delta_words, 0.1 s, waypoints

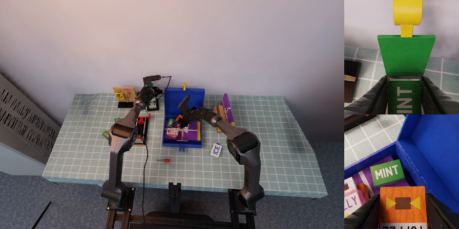R 27 959 532, -50 80 33, 55 1 84, 44. L -149 929 696, -6 79 61, 99 -1 11, 32. Camera 1053, -2 86 50, 100 2 0

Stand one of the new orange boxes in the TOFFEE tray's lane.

R left 2 up 13 away 2 tipaway 1 tipleft 1 close 5 L up 1 ccw 1 tipright 1 close 5
